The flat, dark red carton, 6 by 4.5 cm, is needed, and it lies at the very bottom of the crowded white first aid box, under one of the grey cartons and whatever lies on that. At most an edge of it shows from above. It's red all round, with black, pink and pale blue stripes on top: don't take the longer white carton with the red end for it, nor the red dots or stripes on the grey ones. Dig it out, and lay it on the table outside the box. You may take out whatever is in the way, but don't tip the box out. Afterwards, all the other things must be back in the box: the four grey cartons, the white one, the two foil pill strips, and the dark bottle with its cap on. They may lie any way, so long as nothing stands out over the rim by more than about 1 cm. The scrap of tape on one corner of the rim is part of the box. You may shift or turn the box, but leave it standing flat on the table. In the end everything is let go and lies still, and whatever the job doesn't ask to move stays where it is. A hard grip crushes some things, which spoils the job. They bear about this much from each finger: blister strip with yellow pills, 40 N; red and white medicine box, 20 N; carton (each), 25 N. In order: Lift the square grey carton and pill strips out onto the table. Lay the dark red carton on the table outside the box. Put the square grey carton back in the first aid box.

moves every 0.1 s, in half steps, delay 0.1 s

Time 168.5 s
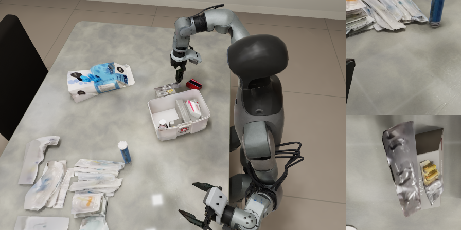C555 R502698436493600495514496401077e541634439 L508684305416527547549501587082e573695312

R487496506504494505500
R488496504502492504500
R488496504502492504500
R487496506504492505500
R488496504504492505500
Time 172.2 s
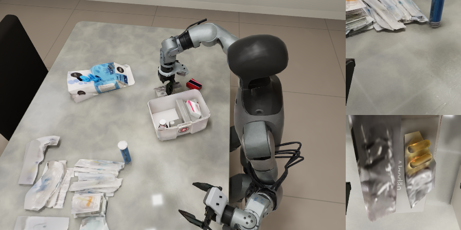C555 R490712428495600493532495405069e528643431 L508684305416527547549501587082e573695312

R499530502
R501530503
R501530503500500500495
R499532502500500500495
R499522502500500500488
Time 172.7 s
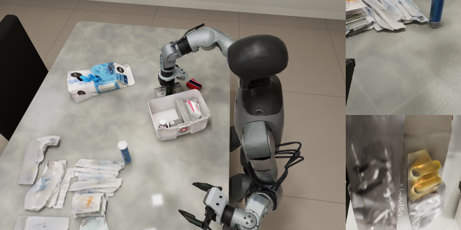C555 R490717428495600492532494405066e527646430 L508684305416527547549501587082e573695312

R499510504502502501488
R501502506502502501488
R503502502501502498488
R503502499498500499488
R503502499498502499489
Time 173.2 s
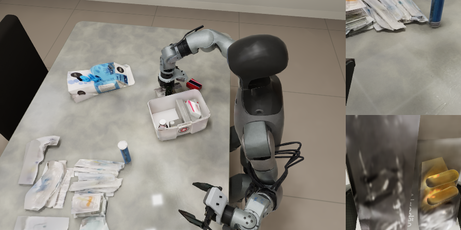C555 R490719428494600494532496405055e527648430 L508684305416527547549501587082e573695312

R502502501500502500504
hold
R503496499
R503490499
R503472499
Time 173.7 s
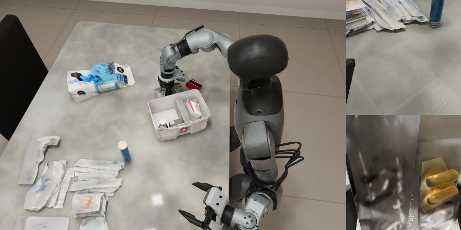C555 R490719428494600493531495405055e527647430 L508684305416527547549501587082e573695312

R498454499
R497428498
R499414497
R503404499
R504406501
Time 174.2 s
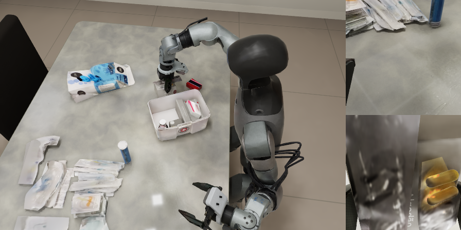C555 R489706428493600493531495405055e529640430 L508684305416527547549501587082e573695312

R503420481
R505438460
R505464453
R502480453
R499492461500502500500e494484480
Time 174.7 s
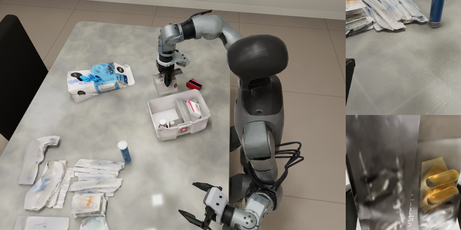C555 R490692422495600494531495405055e529632427 L508684305416527547549501587082e573695312

R498492460e494482477
R498494463
R500498474
R498496470
R497492469
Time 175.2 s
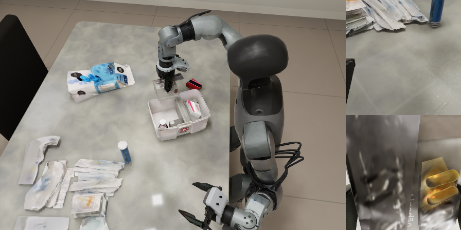C555 R491691415495600493530495405055e528630424 L508684305416527547549501587082e573695312

R497492465499502502500
R498492467
R497494469
R497494472e498484477
R497494476e498482477
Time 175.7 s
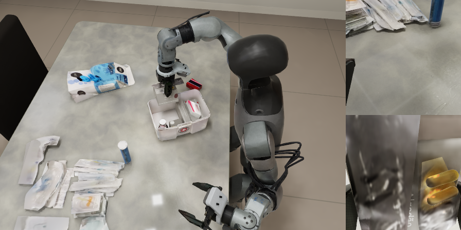C555 R491691409495600493529495405055e527629421 L508684305416527547549501587082e573695312

R498496482
R499498483
R498496482
R497494483
R495494485
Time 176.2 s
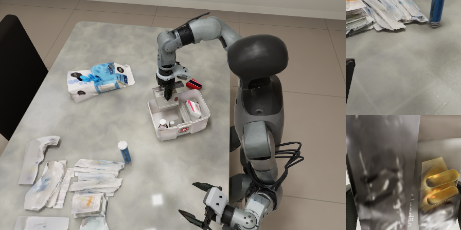C555 R491690405496600493529495405055e527627418 L508684305416527547549501587082e573695312

R494494487
R494494487
R495492489
R495494489501502503500
R495494489
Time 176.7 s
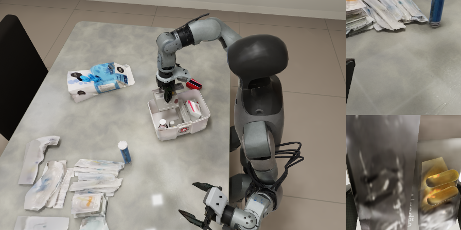C555 R491690402496600493529495404055e526627416 L508684305416527547549501587082e573695312

R495494489
R495494489
R495494489
R495494489e501488484
R495494489e501488484
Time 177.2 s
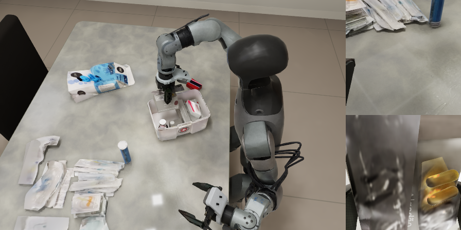C555 R491690400495600494529495404055e526626415 L508684305416527547549501587082e573695312

R497496493
R498498492
R497496493
R496494495
R494494498
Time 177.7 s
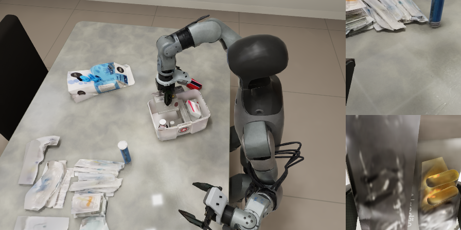C555 R491690398496600493528494404055e526625413 L508684305416527547549501587082e573695312

R494494498
R496494499
R496494499
R497496501
hold
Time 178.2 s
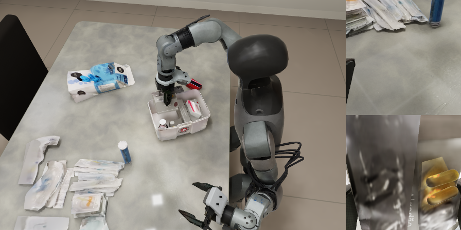C555 R490689398495600493528495404055e526625413 L508684305416527547549501587082e573695312

hold
R499510502
R499524502503502499500
R499534502
R501538503504500498500
R499538502504500498500
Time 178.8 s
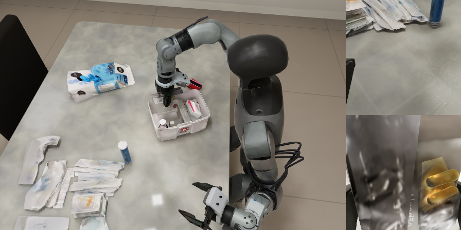C555 R490693399494600495528497404055e525627413 L508684305416527547549501587082e573695312

R499538502
R499528504504500498500
R499526504
R501532503
R501536503
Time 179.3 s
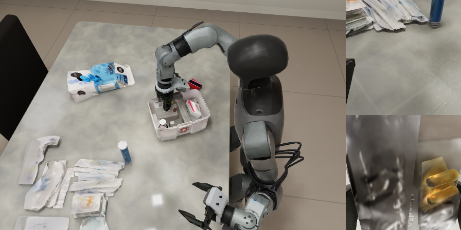C555 R490700398495600496528498404055e523630412 L508684305416527547549501587082e573695312

R503538502
R501538503
R501538503
R501538503
R501536503
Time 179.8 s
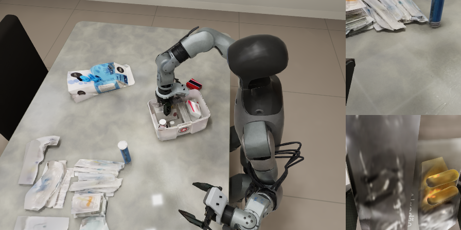C555 R490707398496600496528498404055e522634413 L508684305416527547549501587082e573695312

R502538501
R503536502
R502536501
R499536504
R501538503
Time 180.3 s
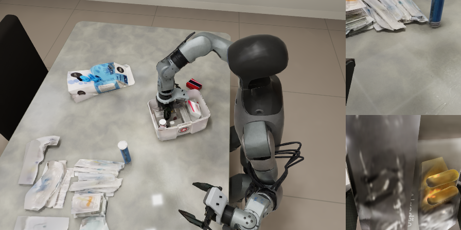C555 R490715398496600497528498404055e520639413 L508684305416527547549501587082e573695312

R499528504
R501516503502500501514
R501506503502500501509
R502504501500500500505
R504506501
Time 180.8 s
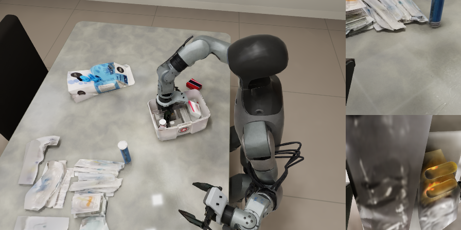C555 R489718399494600497528499404064e520641412 L508684305416527547549501587082e573695312

R504504501
R504504501
R504488501
R503474499
R501450498
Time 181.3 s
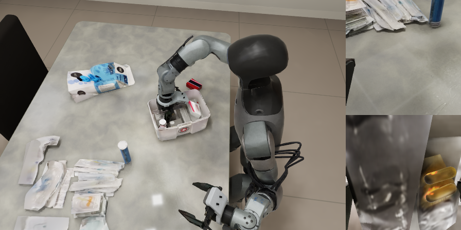C555 R490717399495600497528499404064e520640413 L508684305416527547549501587082e573695312

R501436496
R503414495
R508400496
R520394506498504499510
R533398515497508501510
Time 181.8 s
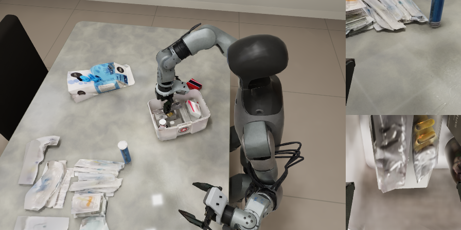C555 R489700399493600498528500404066e524630414 L508684305416527547549501587082e573695312

R547404524497512501514
R552410527497512501509
R539448514499508497505
R522482507
R508502498
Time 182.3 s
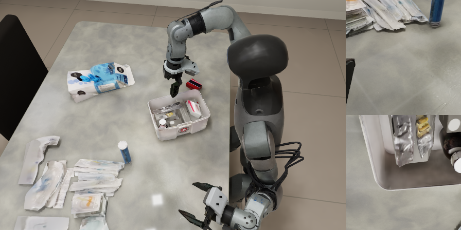C555 R496681404490599497520499402081e534618419 L508684305416527547549501587082e573695312

hold
hold
hold
hold
hold
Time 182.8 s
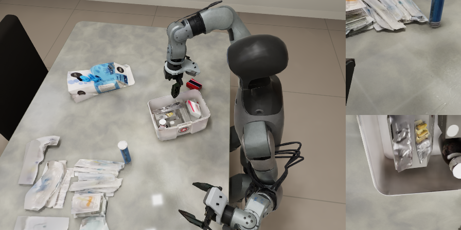C555 R497681404492600497520499402081e534618419 L508684305416527547549501587082e573695312

hold
hold
hold
hold
hold
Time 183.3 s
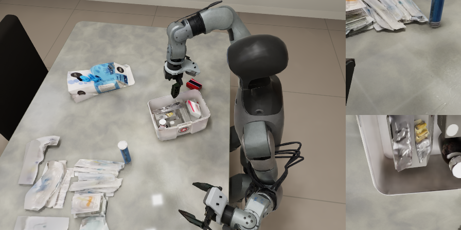C555 R497681404492600497520499402081e534618419 L508684305416527547549501587082e573695312

hold
hold
hold
hold
hold
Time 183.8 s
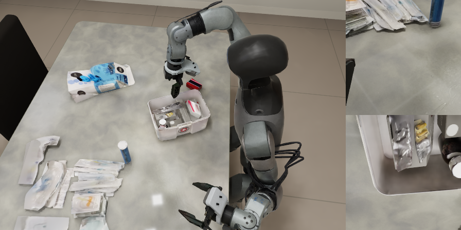C555 R497681404492600497520499402081e534618419 L508684305416527547549501587082e573695312

hold
hold
hold
hold
hold
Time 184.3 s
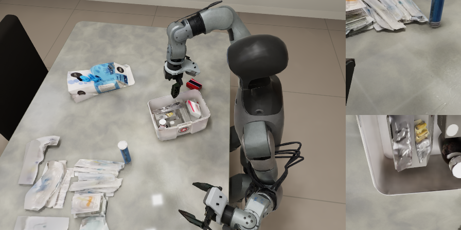C555 R497681404492600497520499402081e534618419 L508684305416527547549501587082e573695312

done
